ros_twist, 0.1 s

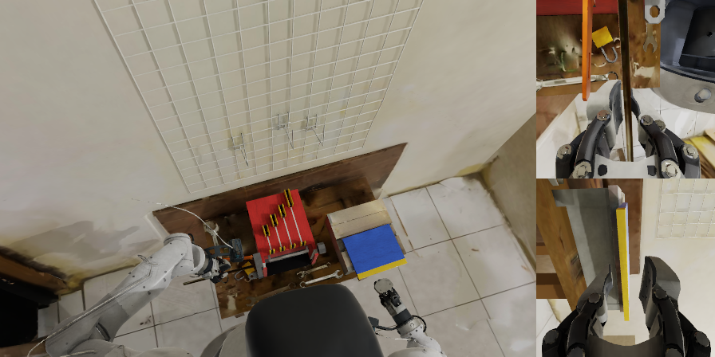R 284 -324 90, 86 51 -1, 2 -2 100, 30. L 302 190 184, -3 -44 -90, -96 -23 15, 8. Camera 54 43 1481, 41 1 -91, 0 -100 -1

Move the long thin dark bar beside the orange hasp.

right_twist: {linear: {x: 0.011, y: -0.014, z: -0.013}, angular: {x: -0.08, y: -0.05, z: 0.07}}
right_gripper: {position: 0.030}
left_twist: {linear: {x: 0.000, y: 0.000, z: 0.000}, angular: {x: 0.00, y: 0.00, z: 0.00}}
left_gripper: {position: 0.000}
